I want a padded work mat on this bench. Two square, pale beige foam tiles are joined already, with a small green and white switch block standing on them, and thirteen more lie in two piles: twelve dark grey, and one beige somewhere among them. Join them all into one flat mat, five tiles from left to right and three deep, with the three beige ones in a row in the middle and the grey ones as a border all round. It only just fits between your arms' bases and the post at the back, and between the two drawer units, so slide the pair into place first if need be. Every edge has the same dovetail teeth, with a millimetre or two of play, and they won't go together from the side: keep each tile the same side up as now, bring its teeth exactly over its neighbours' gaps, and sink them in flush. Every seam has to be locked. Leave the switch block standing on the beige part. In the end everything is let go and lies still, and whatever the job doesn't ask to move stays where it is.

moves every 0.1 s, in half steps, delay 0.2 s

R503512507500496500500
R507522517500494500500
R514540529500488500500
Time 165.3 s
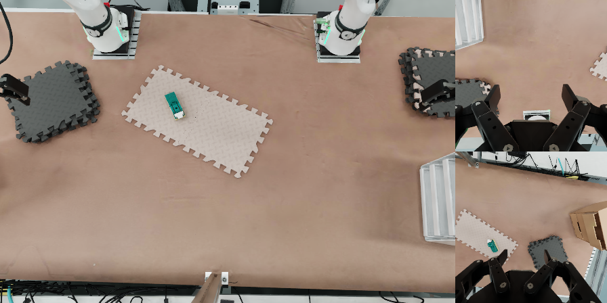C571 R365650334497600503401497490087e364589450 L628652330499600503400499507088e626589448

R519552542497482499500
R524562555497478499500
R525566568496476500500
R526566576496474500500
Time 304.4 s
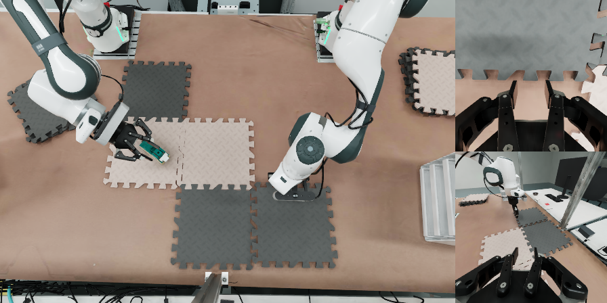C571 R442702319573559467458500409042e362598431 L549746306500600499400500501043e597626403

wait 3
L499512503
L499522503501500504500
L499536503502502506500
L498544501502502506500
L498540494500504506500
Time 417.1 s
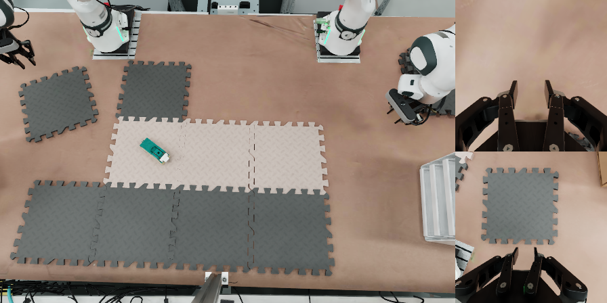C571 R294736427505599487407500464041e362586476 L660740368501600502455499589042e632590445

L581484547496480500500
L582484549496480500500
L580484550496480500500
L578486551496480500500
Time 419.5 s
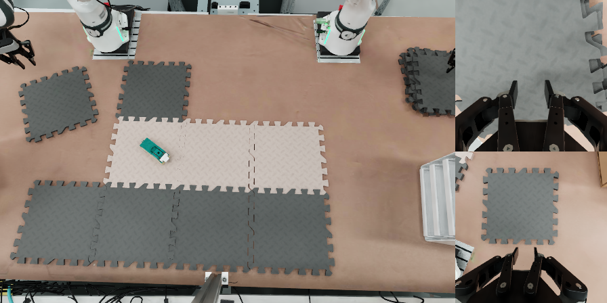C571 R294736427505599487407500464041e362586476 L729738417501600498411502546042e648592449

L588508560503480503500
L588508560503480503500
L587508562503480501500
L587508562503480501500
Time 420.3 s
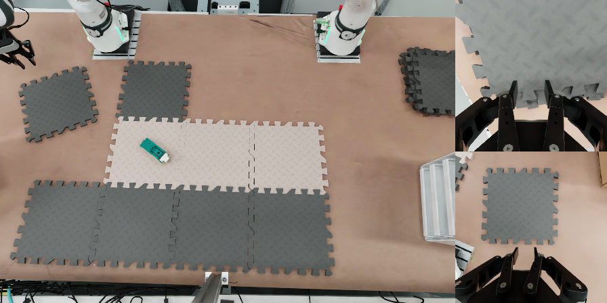C571 R294736427505599487407500464041e362586476 L750739435501600498404501526042e659597444

L554506533501490502500
L545504527501492502500
L540504525501492502500
L535504518501494504500
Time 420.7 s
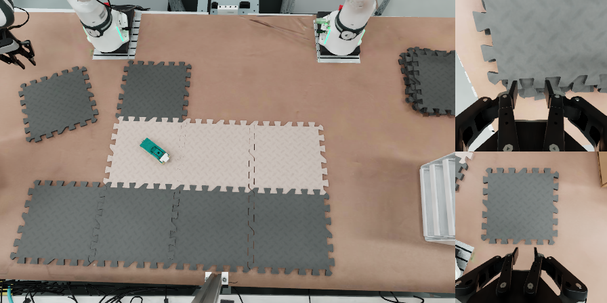C571 R294736427505599487407500464041e362586476 L757740441501600498402501521042e663600443

L534504515501494504500
L531504513
L531506513501496502500
L529506512501496502500
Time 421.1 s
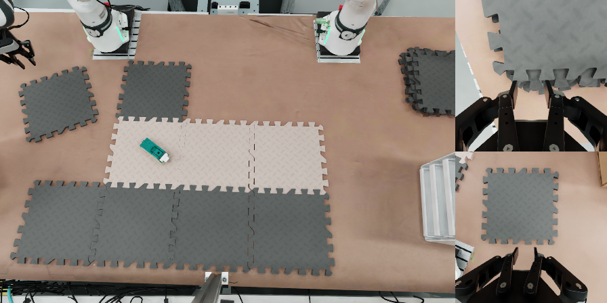C571 R294736427505599487407500464041e362586476 L760740444500600498402501517042e666602442

L527506513501496502500
L523504510
L519504505
L516502502
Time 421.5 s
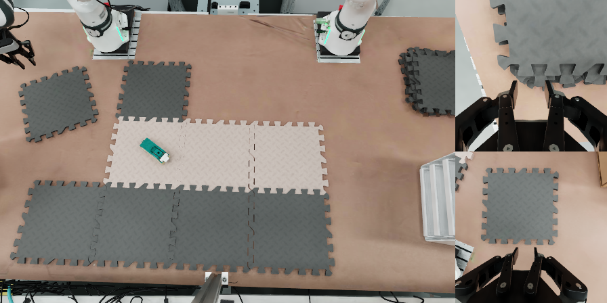C571 R294736427505599487407500464041e362586476 L763741446500600499401501515042e667603442

L513502499
L513502499
L513502499
L509504501
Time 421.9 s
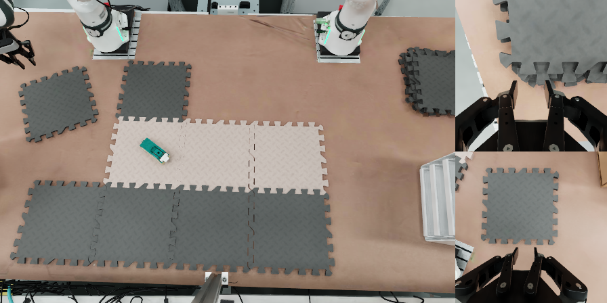C571 R294736427505599488407500464041e362586476 L764741446500600499401500515042e668604442

L504504500
hold
hold
hold
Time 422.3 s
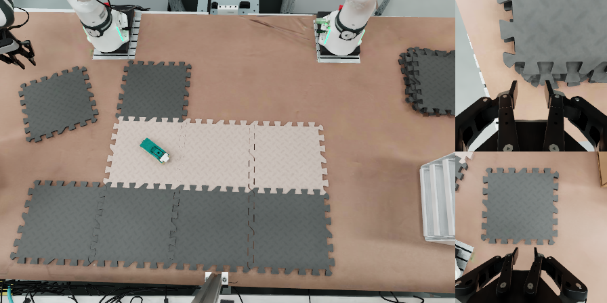C571 R294736427505599488407500463041e362586476 L765741446499600499401500515042e670605441

L498496501
L498496501
L498496501
L498496501
L497496499
L497496499
R501520502 L497496499
R501538502 L497496499
R501564504 L497496499
R504586505 L497496499
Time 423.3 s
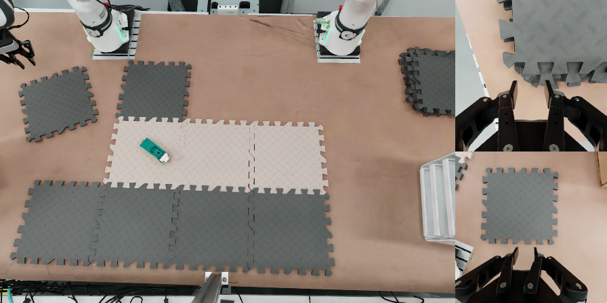C571 R294736427504599487407500464041e361586476 L765741446499600499401499515042e670605441

R502578506 L497496499
R497580510507498497500 L497502488
R493574509506500498500 L496508480
R489566504 L493514472
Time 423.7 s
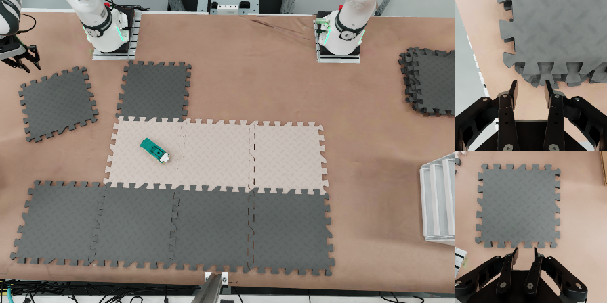C571 R295743427504599485407499464041e355587471 L765741446499600499401500515042e670605441

R486560503 L495522476
R484554504506498498500 L496528484
R486544501 L500528494
R489540500 L501532502
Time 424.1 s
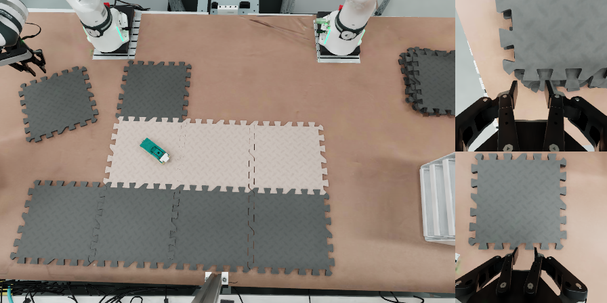C571 R296750428505599485406499465041e348588461 L765742443499600498401499516042e670605440

R492536497 L502536506
R494534496 L505536507
R495532498 L505536507
R496530500 L507534508
